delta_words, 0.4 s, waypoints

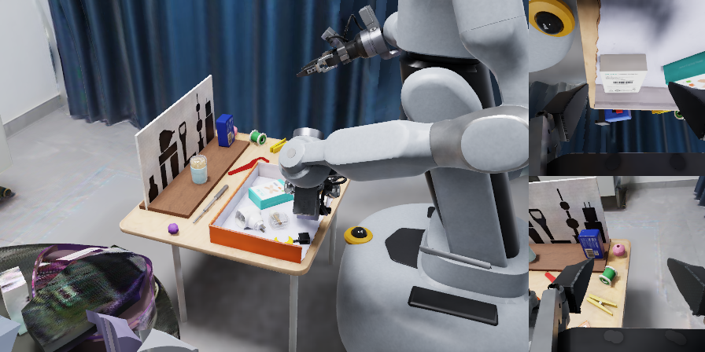R 100 545 1476, -87 46 18, 26 10 96, 73. L 107 702 1081, 12 71 70, -98 -1 17, 79. Camera 756, -1 51 86, 100 1 0

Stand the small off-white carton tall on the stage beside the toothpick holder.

R right 0 open 1 L right 10 down 38 away 35 cw 1 open 1
